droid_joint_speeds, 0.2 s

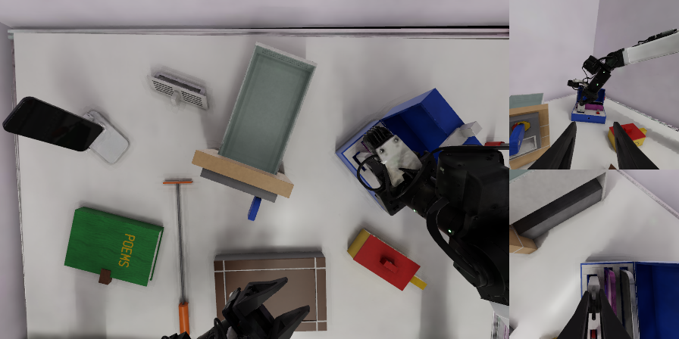R joints 18 128 106 -41 -10 -20, 509 -204 95, 37 31 -88, 64 -77 0, 14. L joints -57 117 52 74 -8 -6, 309 -39 210, 64 -75 15, -77 -63 12, 49. Camera 537 8 599, -8 2 -100, 0 -100 -2

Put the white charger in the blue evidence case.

[0.00, 0.00, 0.00, 0.00, 0.00, 0.00, 1.00, 0.00, 0.00, 0.00, 0.00, 0.00, 0.00, 0.48]
